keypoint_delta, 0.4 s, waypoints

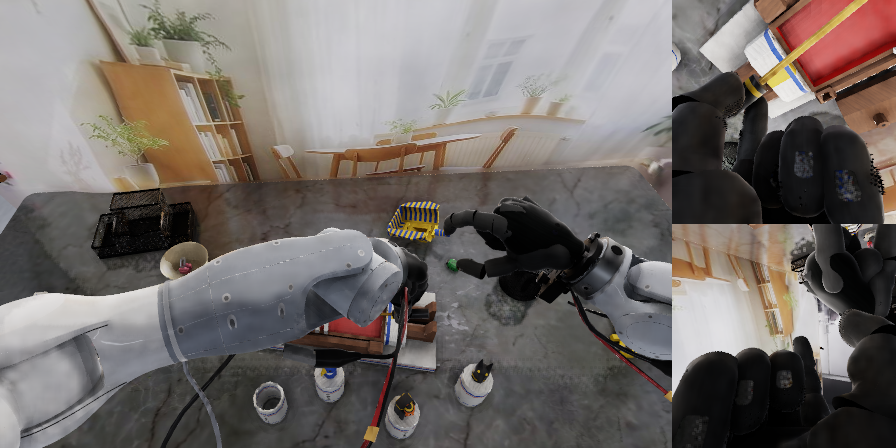R 166 454 354, -88 47 -5, 28 42 -86, 37, tips -20 -127 218, -6 -166 203, -6 -114 116, 1 -118 100, 4 -112 83. L 106 587 323, 28 85 -44, 19 40 90, 12, tips -6 158 190, 0 165 181, -14 134 98, -5 130 90, 3 129 80. Camera 711, -1 75 66, 100 2 0

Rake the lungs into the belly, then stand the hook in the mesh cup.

R508499500498496507498499499t500500500i501501500m500500500l500500500 L516514504488495484492504506t499500500i500500500m500500500
